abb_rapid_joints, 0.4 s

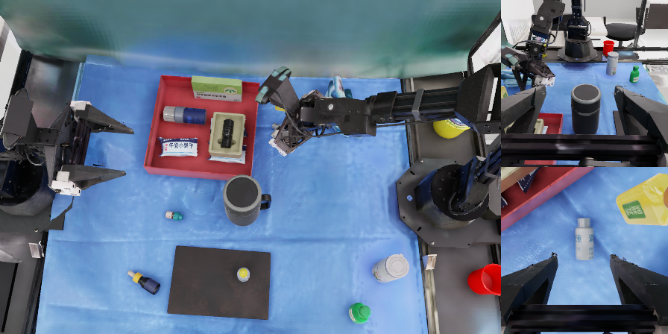R joints -20 9 35 -24 31 36, 163 -112 61, 31 24 -92, 79 -60 11, 51. L joints -2 -59 69 1 -8 0, -9 185 301, -3 -100 -6, -100 3 -1, 69. Camera -272 -29 942, 35 0 -94, 3 -100 1
T_ROB_R: MoveAbsJ [-19.7,9.1,34.5,-24.0,31.0,35.7], vmax, fine, tool0;
T_ROB_R: g_MoveTo 51.0;
T_ROB_L: MoveAbsJ [-1.8,-59.2,69.4,0.6,-8.0,-0.5], vmax, fine, tool0;
T_ROB_L: g_MoveTo 68.7;

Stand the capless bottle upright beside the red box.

T_ROB_R: MoveAbsJ [-20.6,11.3,34.3,-24.3,28.5,34.2], vmax, fine, tool0;
T_ROB_R: g_MoveTo 35.6;
